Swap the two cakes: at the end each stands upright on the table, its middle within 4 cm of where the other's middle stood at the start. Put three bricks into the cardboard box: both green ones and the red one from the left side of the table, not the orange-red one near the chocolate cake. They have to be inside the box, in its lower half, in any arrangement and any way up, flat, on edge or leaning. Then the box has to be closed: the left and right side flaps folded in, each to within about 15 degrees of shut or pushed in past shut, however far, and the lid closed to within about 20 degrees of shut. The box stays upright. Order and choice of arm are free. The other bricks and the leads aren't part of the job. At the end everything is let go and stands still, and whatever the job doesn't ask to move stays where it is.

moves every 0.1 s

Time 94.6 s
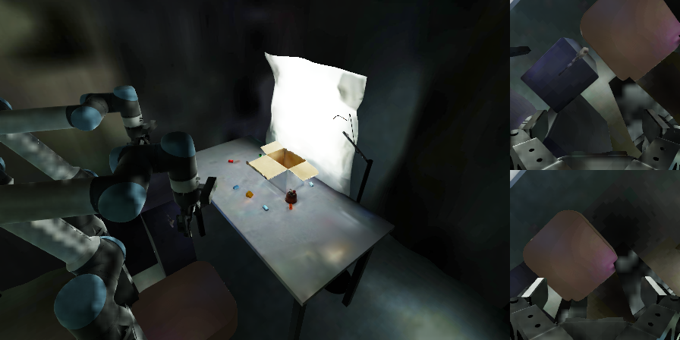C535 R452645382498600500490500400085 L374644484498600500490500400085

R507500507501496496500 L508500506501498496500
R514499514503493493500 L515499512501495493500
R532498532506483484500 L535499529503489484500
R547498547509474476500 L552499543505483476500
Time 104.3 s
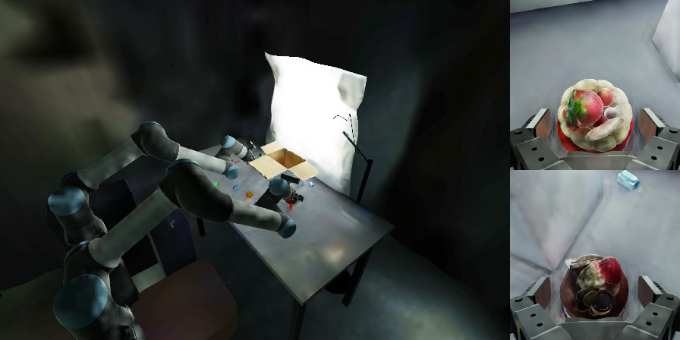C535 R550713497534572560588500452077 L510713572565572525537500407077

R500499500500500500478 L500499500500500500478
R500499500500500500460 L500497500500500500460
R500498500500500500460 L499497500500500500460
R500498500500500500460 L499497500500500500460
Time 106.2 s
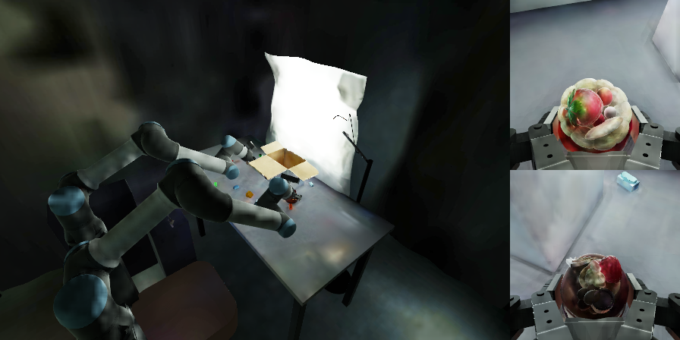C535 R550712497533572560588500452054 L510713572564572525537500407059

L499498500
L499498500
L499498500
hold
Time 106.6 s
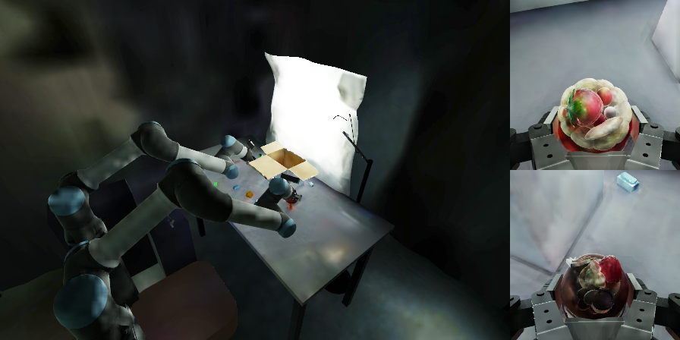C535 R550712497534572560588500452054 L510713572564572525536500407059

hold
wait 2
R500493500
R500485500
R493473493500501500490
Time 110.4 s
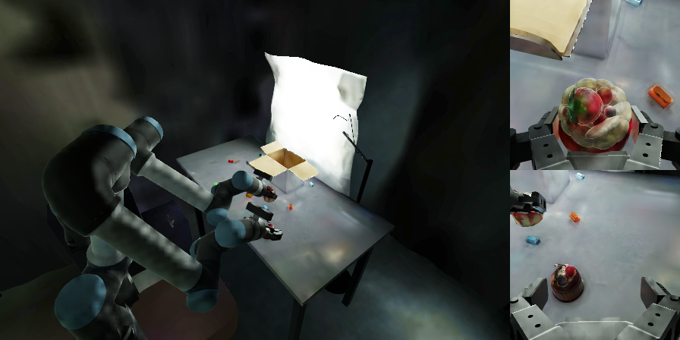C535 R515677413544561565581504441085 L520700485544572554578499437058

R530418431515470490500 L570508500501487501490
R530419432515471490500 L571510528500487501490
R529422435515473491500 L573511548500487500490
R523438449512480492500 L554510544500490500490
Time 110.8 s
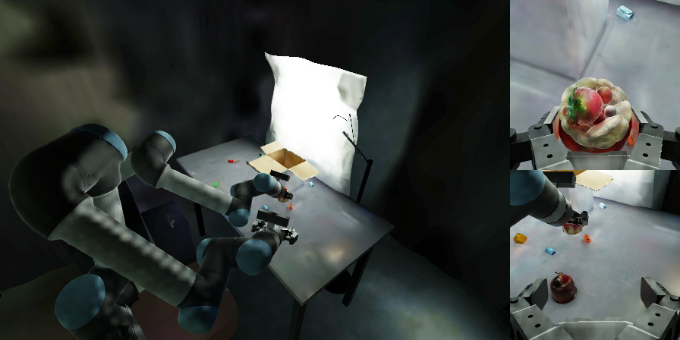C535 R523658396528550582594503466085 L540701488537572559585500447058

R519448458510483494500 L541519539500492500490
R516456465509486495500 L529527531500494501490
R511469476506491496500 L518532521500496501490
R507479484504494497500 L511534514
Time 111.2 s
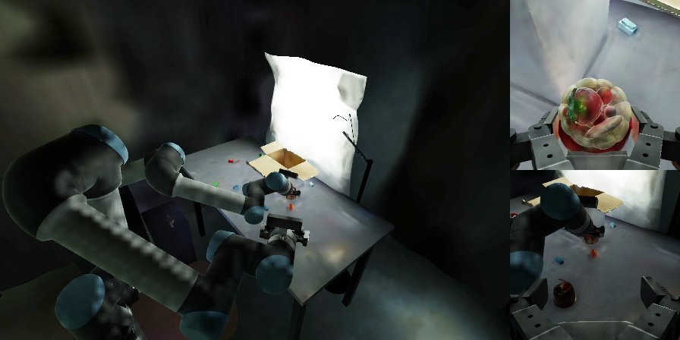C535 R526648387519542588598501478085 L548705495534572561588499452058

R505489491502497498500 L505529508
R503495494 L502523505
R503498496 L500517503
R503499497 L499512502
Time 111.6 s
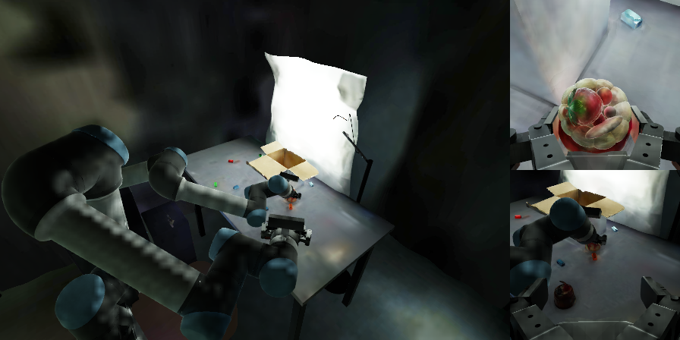C535 R527646386518541589598500480085 L549710497533572561588500452058

R503500498 L499508501500500500527
R502500498 L499506501500500500527
R502500498 L499506501500500501527
R502500498 L499506501500500501527
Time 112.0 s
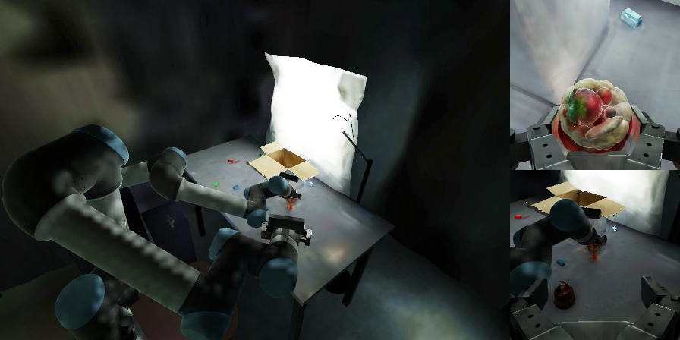C535 R527645386518541589598500480085 L549711497534572561588499452060

R502500498 L499506501500500501525
R502500498 L499506501500500501510
R502500498 L499505501
R502501499 L499505501
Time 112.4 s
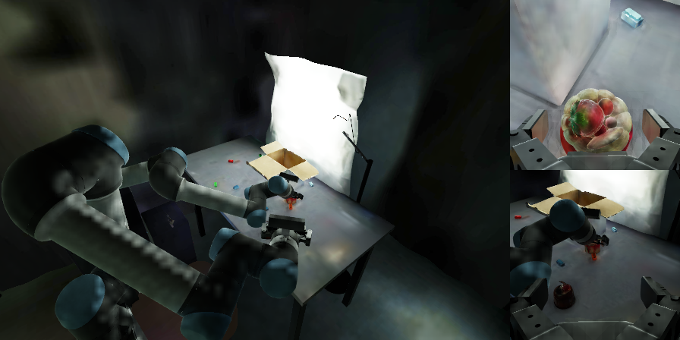C535 R527645386518541589598500480085 L549711497534572561588499452085

L499505500
L499505500
L499504500
L499503500
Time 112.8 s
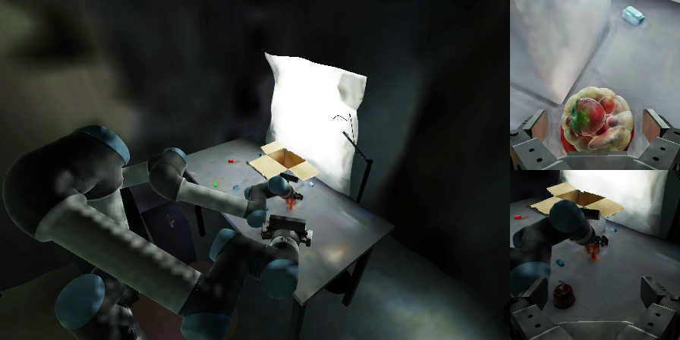C535 R527646386518541589598500480085 L549712497533572561588500452085

L499503500
L499503500
L499502500
L499502500
L499502500
L499503500
L499503500
L499502500
L500502500
L500502500
L500502500
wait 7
L497495496
L495490492
L489477481
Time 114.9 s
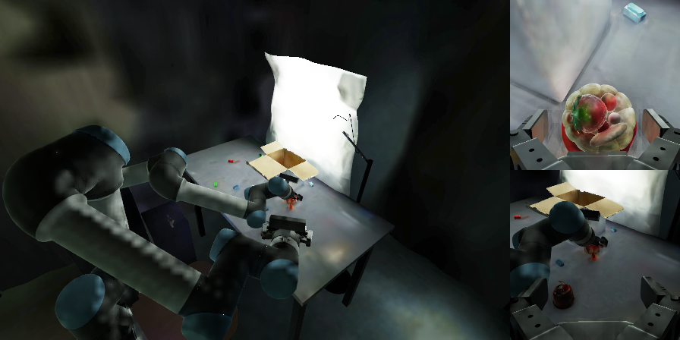C535 R527646386518541589598500480085 L548712497533572561588500452085

L484463470
L472455460500503500500
L461452454499505502500
L442460457497510504495
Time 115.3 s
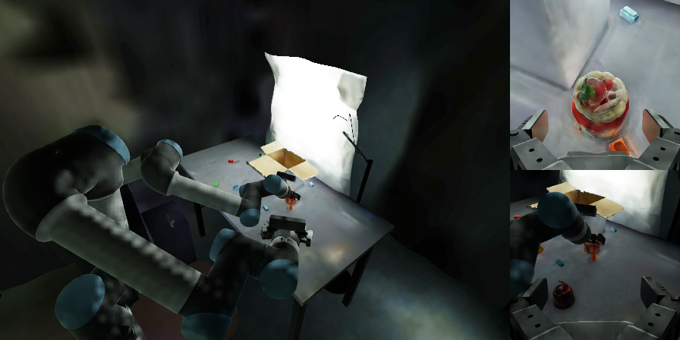C535 R527646386518541589598500480085 L543704489533573560587501451085

L426468461495515506495
L412476479493518508492
L403482495492521509490
L398486510492522510492
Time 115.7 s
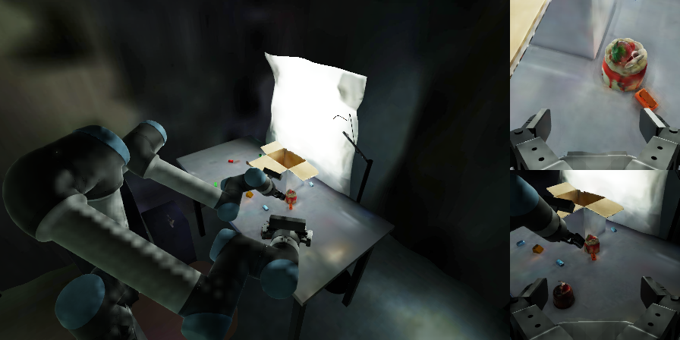C535 R527646386518541589598500480085 L527698483535577553581504441080

L395489520492523510493
L394491528492523510492
L395492532492523510494
L397494538492523510492
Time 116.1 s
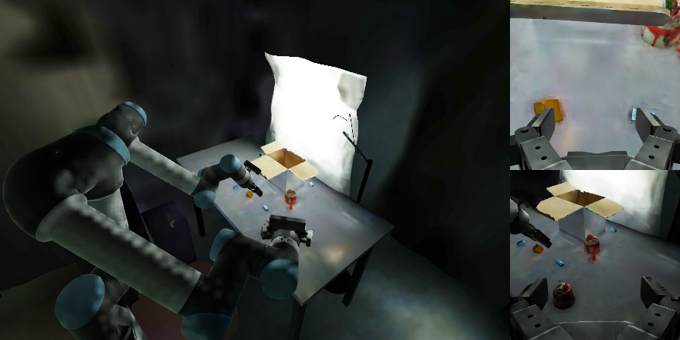C535 R527646386518541589598500480085 L499697489537585539566506425072

L399495542491523510493
L402497547491523510492
L404499552491523511493
L408500557492523510493
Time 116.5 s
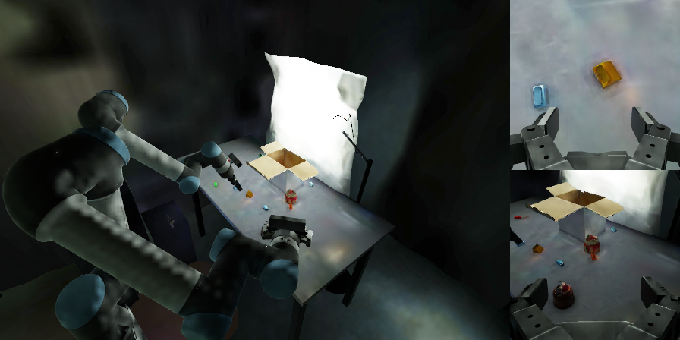C535 R527646386518541589598500480085 L475696501534590525549505413065

L410502561492523510493
L411503564492522510492
L412504566492522511493
L426513559493519509494
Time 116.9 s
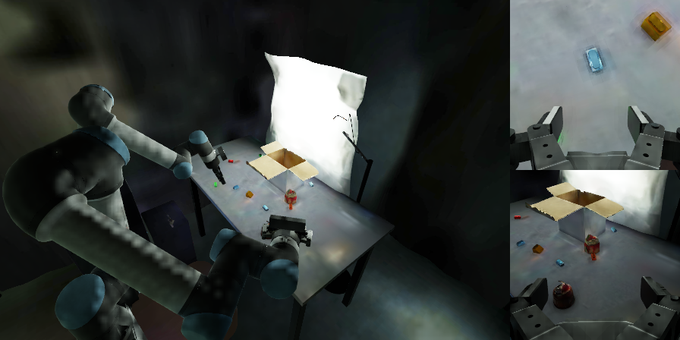C535 R527646386518541589598500480085 L454698516530595513532503405058

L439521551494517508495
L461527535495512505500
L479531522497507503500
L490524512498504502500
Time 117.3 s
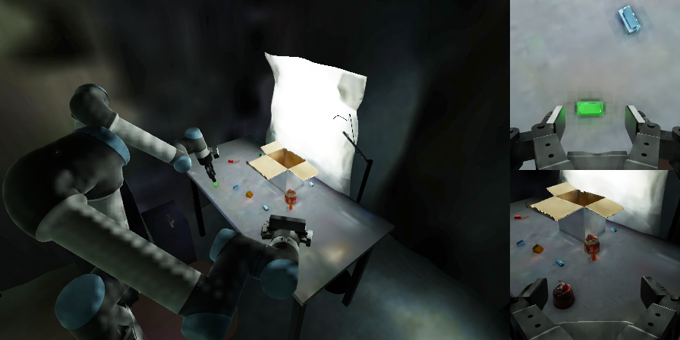C535 R527646386518541589598500480085 L443704526526596506521500402055

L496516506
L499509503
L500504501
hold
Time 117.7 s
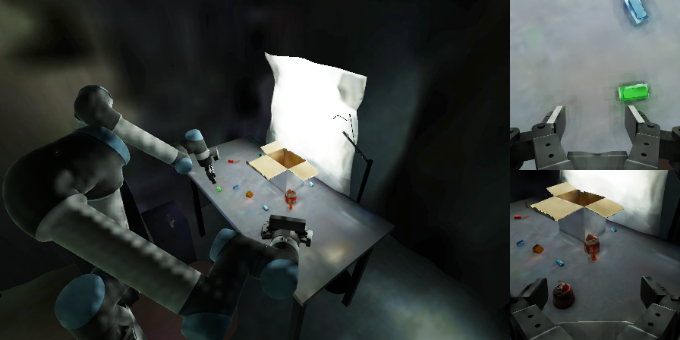C535 R527646386518541589598500480085 L443707527525597505520500402055

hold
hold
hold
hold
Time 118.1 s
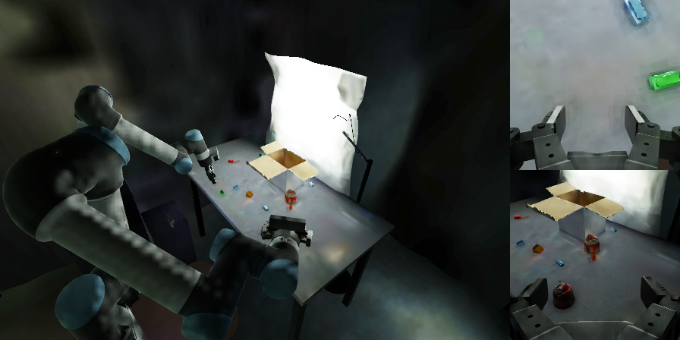C535 R527646386518541589598500480085 L443707527525597505520500402055

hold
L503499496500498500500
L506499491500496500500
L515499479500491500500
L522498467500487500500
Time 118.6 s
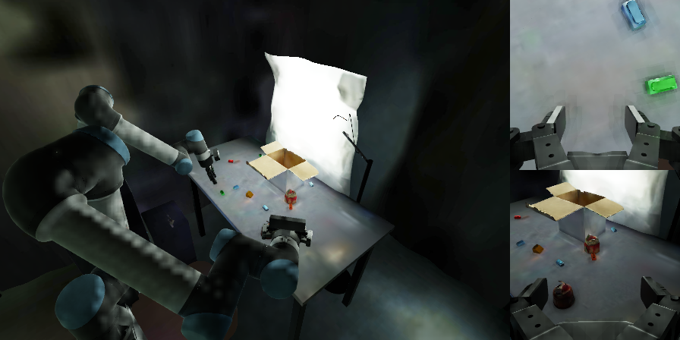C535 R527646386518541589598500480085 L444707526525597505522500402055

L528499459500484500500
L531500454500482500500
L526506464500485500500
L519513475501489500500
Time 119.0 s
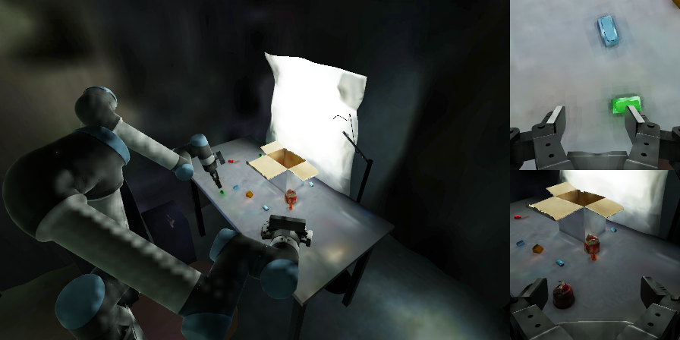C535 R527646386518541589598500480085 L451707516524597509536500407055

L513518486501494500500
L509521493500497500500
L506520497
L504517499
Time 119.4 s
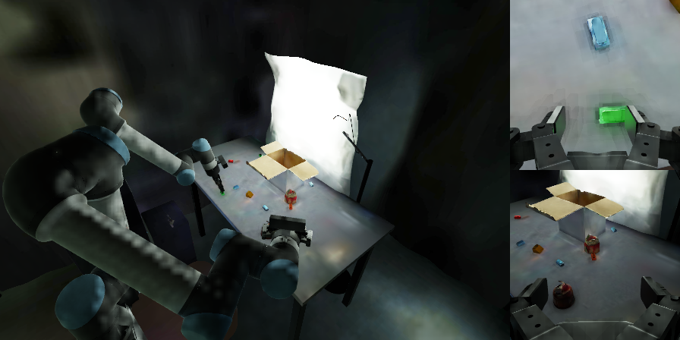C535 R527646386518541589598500480085 L454711513524597510539500408055

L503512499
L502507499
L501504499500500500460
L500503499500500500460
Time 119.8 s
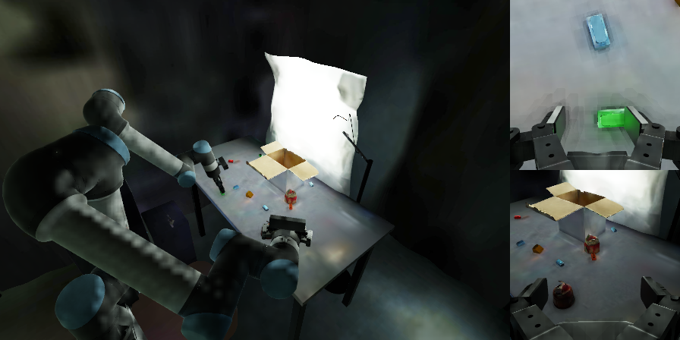C535 R527646386518541589598500480085 L454713513524597510539500408055

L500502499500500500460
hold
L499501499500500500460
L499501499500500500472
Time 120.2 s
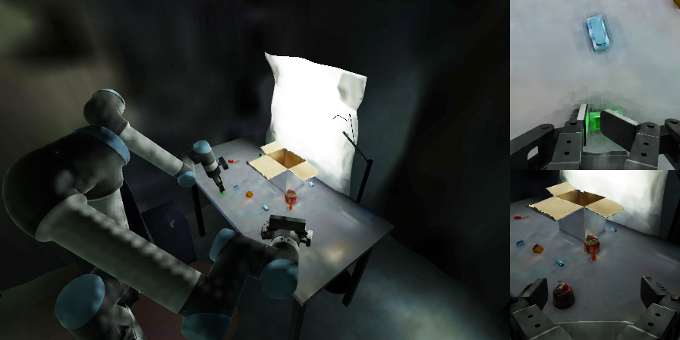C535 R527646386518541589598500480085 L455713513524596510539500408015

L499501499500500501485
L499501499500500501485
L499501499500500501494
hold
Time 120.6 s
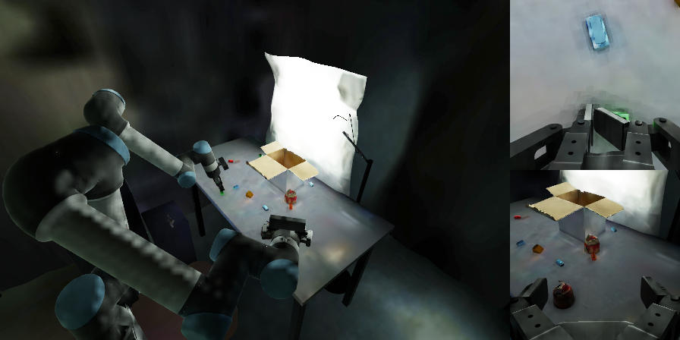C535 R527646386518541589598500480085 L455714513524597510539500408005

hold
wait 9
L498494500
L497488499
L497481491500505500540
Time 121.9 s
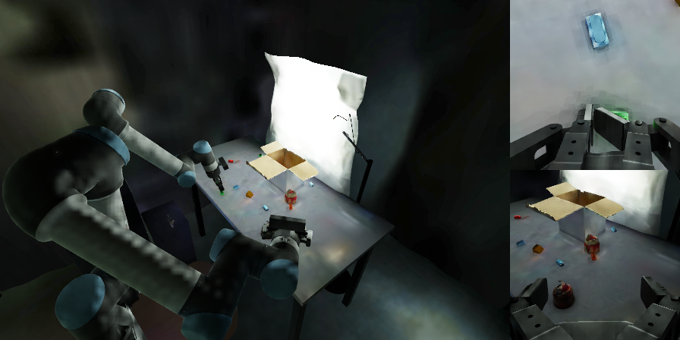C535 R527646386518541589598500480085 L454713513523597510539500408005

L498475483500511499540
L499478484500510499540
L499484487500509499540
L499489492500505500540
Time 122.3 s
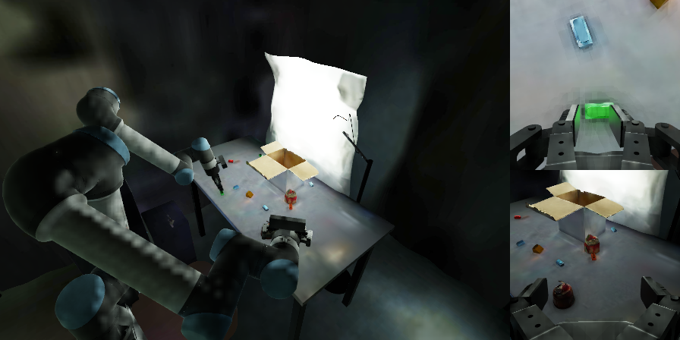C535 R527646386518541589598500480085 L454708510524597508533500405037

L499494496500503500525
L500496498500501500511
L500497499500501500510
L500497499
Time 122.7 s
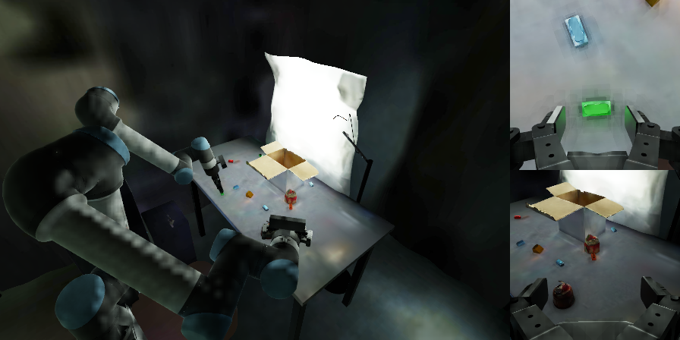C535 R527646386518541589598500480085 L454708509524597508531500405055

L500497499
L501497500
L501497500
L501497500
L501497500
L501497500
L501497500
L501497500
L501498500
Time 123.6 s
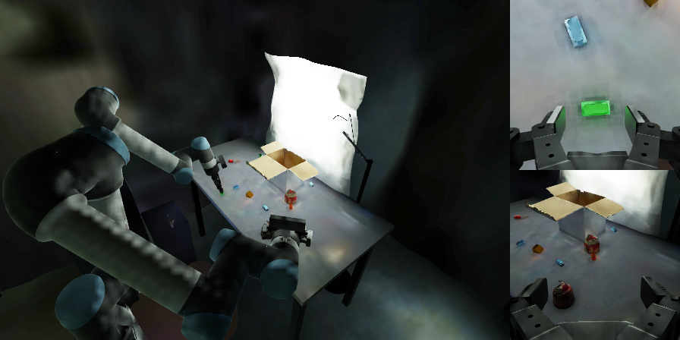C535 R527646386518541589598500480085 L454707509524597508531500405055

hold
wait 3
L502506501500497500500
L505511501500494500500
L506517501500493500500
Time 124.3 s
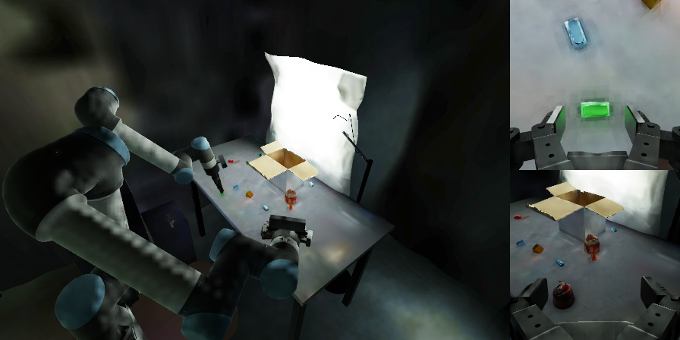C535 R527646386518541589598500480085 L454708509525597508532500405055

L507522502500494500500
L506521502500496500500
L504519502
L502514501
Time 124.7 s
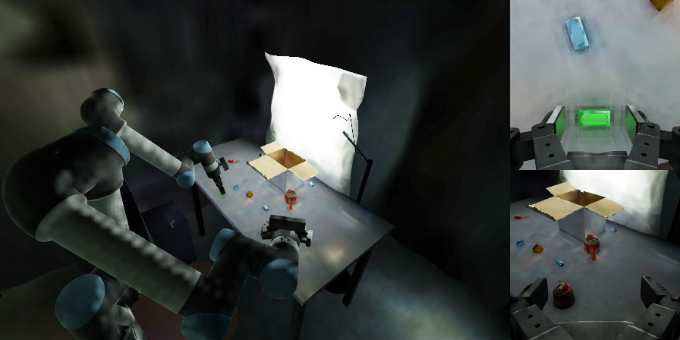C535 R527646386518541589598500480085 L456712509525597509536500407055

L501510501
L500507500500499500460
L500505500500499500460
L500504500500499500460
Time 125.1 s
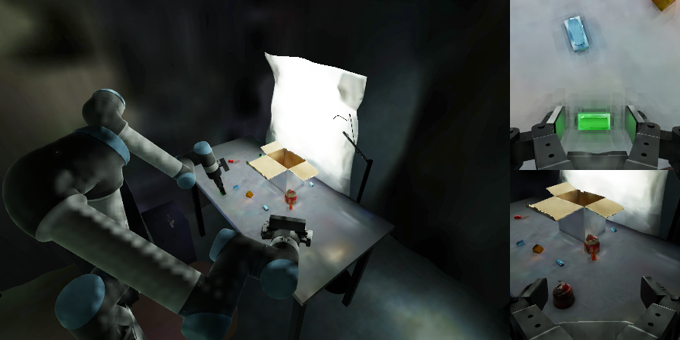C535 R527646386518541589598500480085 L456713509525596509536500407055

L499504500
L498504500500500501460
L498504500500500501472
L498504500500500501472
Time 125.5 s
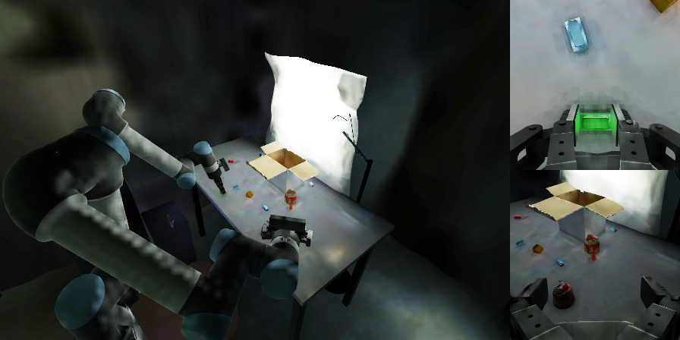C535 R527646386518541589598500480085 L457713509525596509536499407029

L498504500500500501472
L498504500
L498504500
L498504500
L498504500
L498504500
L498504500
L498504500
L498504500
L498504500
L498504500
L498504500
L498504500
L498504500
L498504500
L498504500
L498504500
L498504500
L497497500
L497490500
L500472503500499500490
L504455507
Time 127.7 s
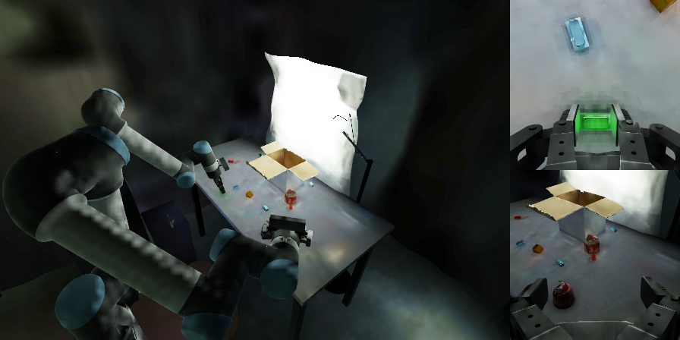C535 R527646386518541589598500480085 L456711509525596509537500407029

L516437518501497496490
L527425529502496494490
L536417538502494492490
L542412545503493490490
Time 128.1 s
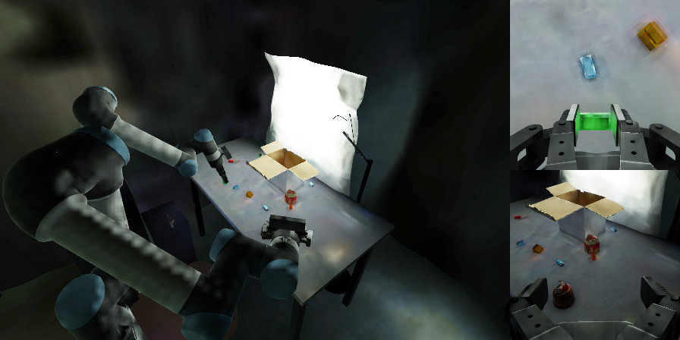C535 R527646386518541589598500480085 L462695515528595511539499408029

L545409548503492490490
L546407550503492489490
L549411548502492489490
L551415546502492489490
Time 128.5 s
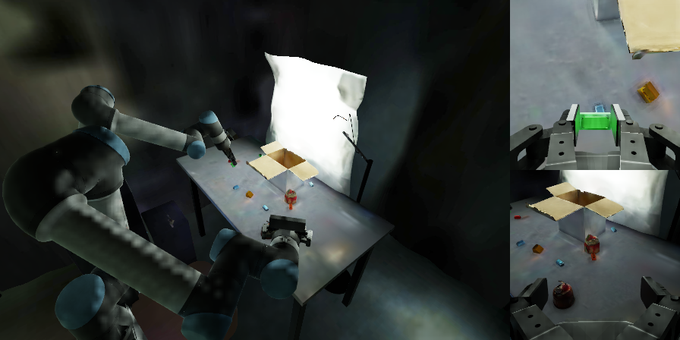C535 R527646386518541589598500480085 L474673526536592515545498411029

L557429540502492489490
L563441535502492489490
L573460527502492489490
L581474520502493489490
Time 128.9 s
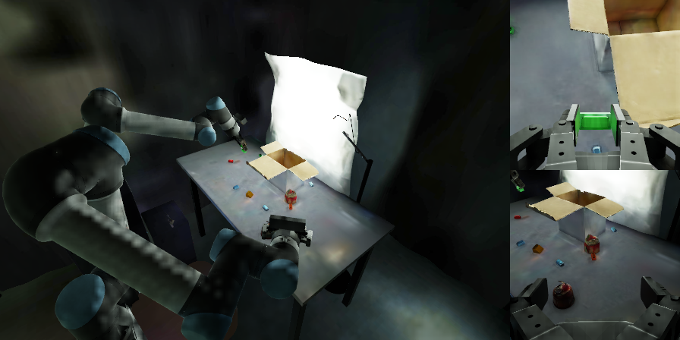C535 R527646386518541589598500480085 L489658534543588519550495414029

L590492511502493489490
L597505504502493490490
L602516499502492490490
L604523496503492490490
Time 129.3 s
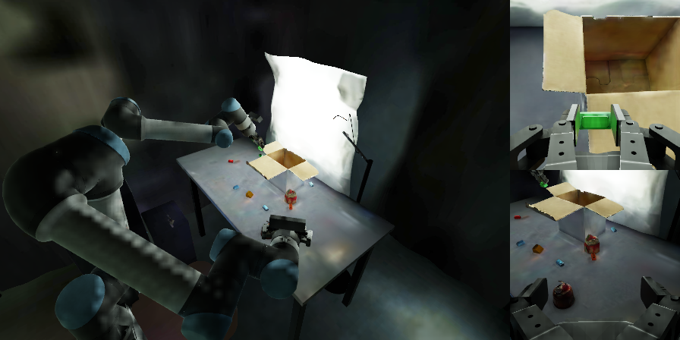C535 R527646386518541589598500480085 L509657536549584523554492416029

L599536497502493490490
L592547499502493490490
L578556505502495493490
L566562511501497495490
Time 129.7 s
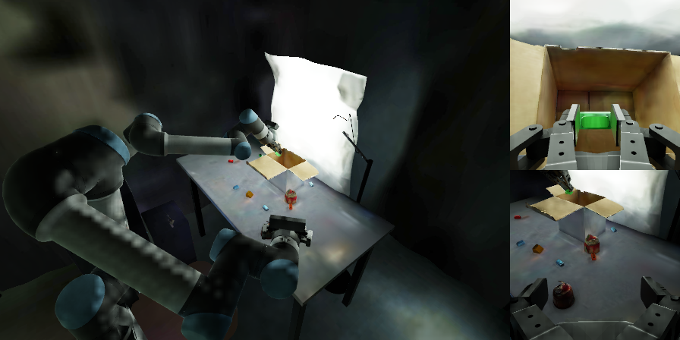C535 R527646386518541589598500480085 L535668536554579528558489419029

L556565516501498497490
L550567519
L542564518
L535560517
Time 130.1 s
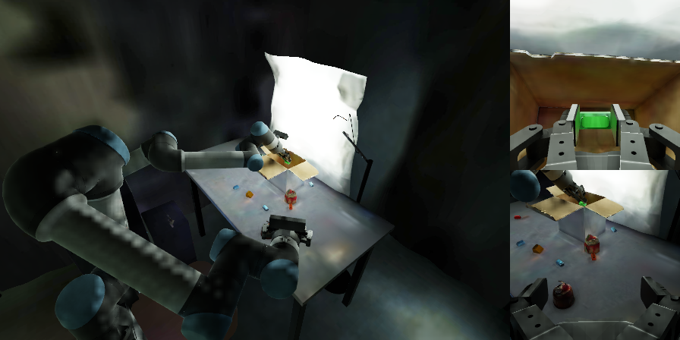C535 R527646386518541589598500480085 L547681539556578529559488420029

L524549514
L516538511
L508528507499500501490
L502521504
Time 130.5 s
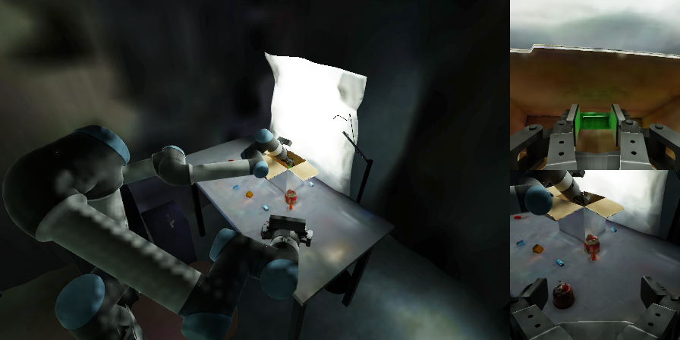C535 R527646386518541589598500480085 L553693542556578529559488420029

L497521501498500504490
L494523499497501505490
L493522499496501505476
L493519499496501505477
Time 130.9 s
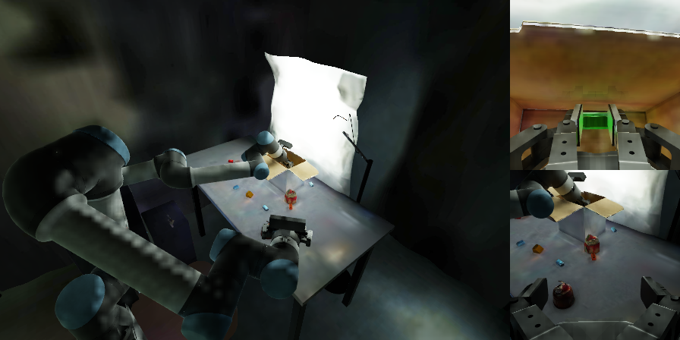C535 R527646386518541589598500480085 L553697541554580527559488420023

L495514500497500504477
L496510501498500502490
L497507502499500502518
L497505502500500501518
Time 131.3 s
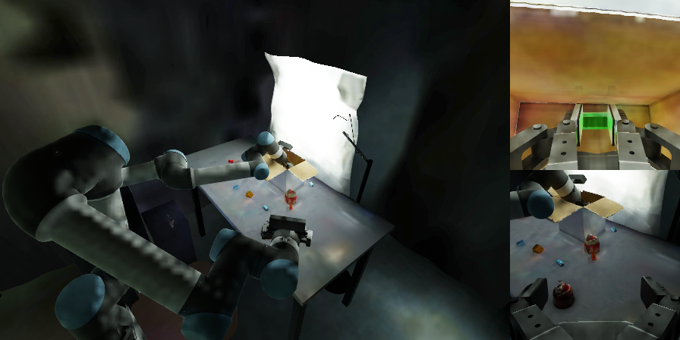C535 R527646386518541589598500480085 L552699541552581526559488420023

L497504502500500501518
L498503503500500501518
L498501503500500500515
L499499503
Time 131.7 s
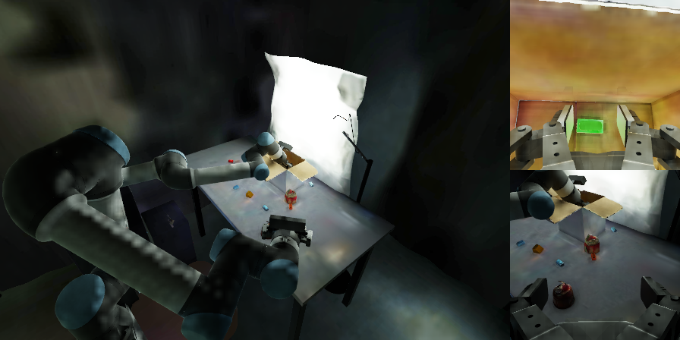C535 R527646386518541589598500480085 L552700540552582526559488420041

L498500503
L498499503
L498498503
L499497503
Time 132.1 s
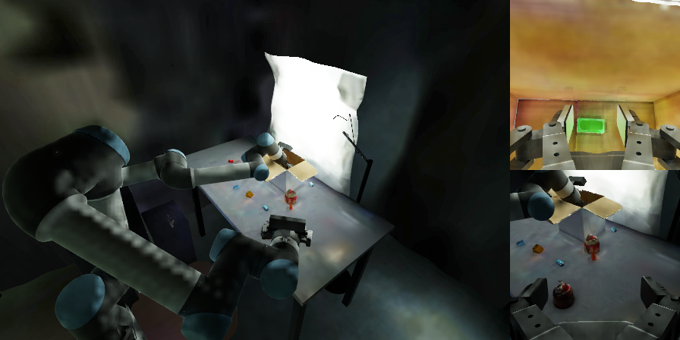C535 R527646386518541589598500480085 L552701541552582525559488420041

L499497503
L499497502
L499498502
L499498502
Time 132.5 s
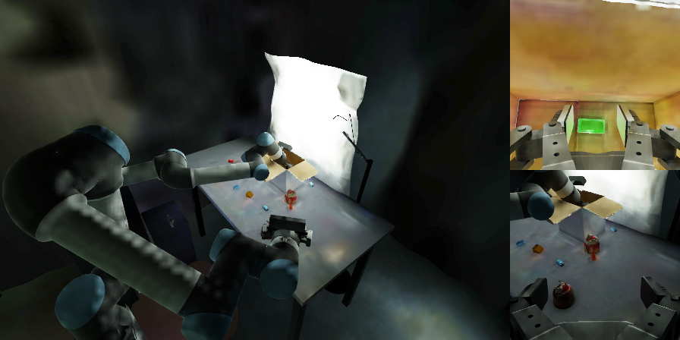C535 R527646386518541589598500480085 L552701541552582526559488420041

L499498502
L499498502
L499498502
L499497502
L500497501
L500497501
L500497501
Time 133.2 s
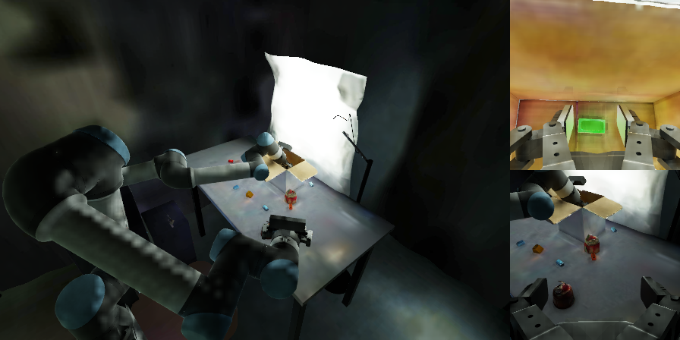C535 R527646386518541589598500480085 L551701541552582526559488420041

L500498501
hold
hold
L499501501
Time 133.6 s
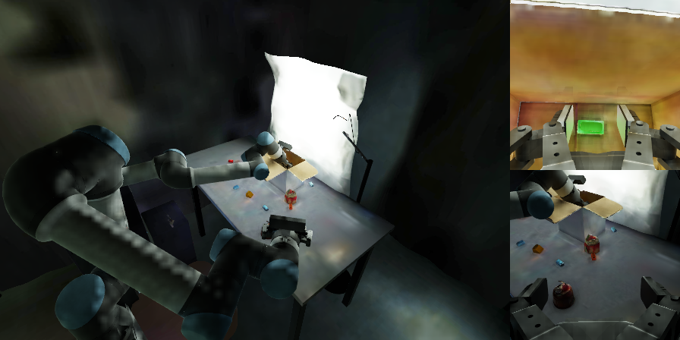C535 R527646386518541589598500480085 L552700541552581526559488420041

L499502501
L499502501
L499502501
L499501501
L499501501
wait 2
